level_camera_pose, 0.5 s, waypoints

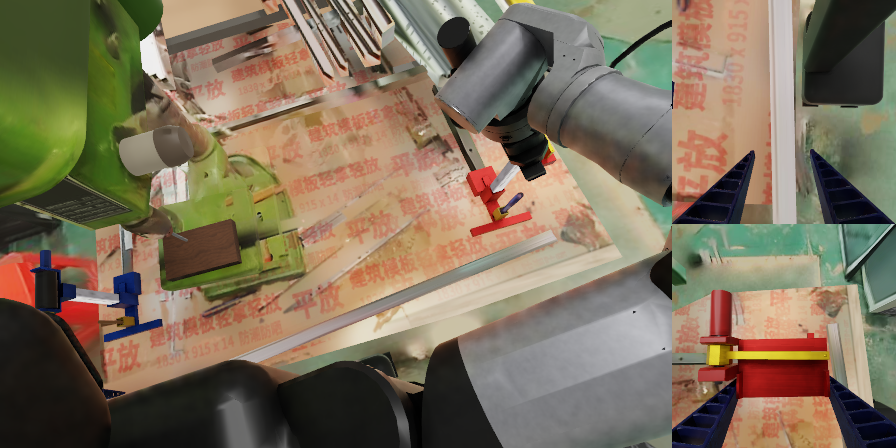R 259 588 305, 49 86 15, 29 0 -96, 82. L -543 781 -157, 39 91 15, 36 0 -93, 57. Camera 843, -11 95 29, 99 11 0
R565647326549586515529500404082 L364695211539591515536500407057

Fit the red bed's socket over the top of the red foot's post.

R565647326549586515529500404103 L364695211540590515535500406058
